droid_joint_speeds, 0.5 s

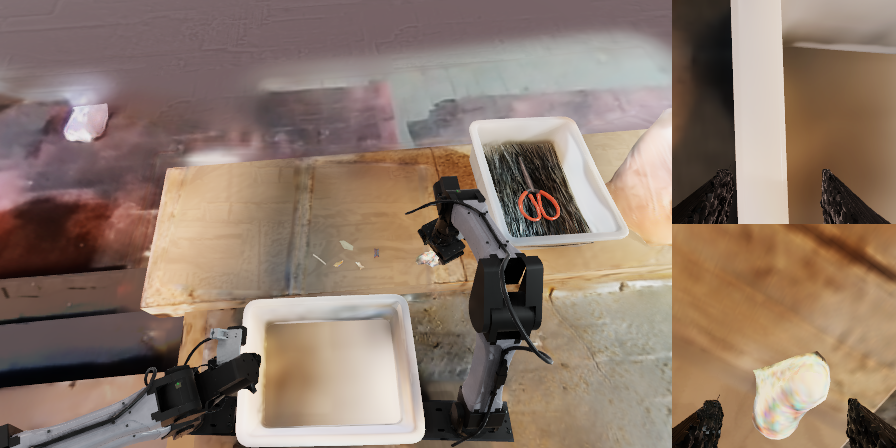R joints 3 123 95 -63 0 63, 402 -286 37, -2 0 -100, -87 -50 2, 67. L joints -63 43 20 -45 -17 -66, 116 189 37, 42 -17 -89, 3 -98 21, 49. Camera 17 -42 922, 47 3 -88, 2 -100 -2

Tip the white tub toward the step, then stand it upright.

[0.00, 0.01, -0.02, 0.03, 0.00, 0.00, 0.28, -0.07, 0.05, -0.05, 0.06, -0.03, -0.08, 0.59]
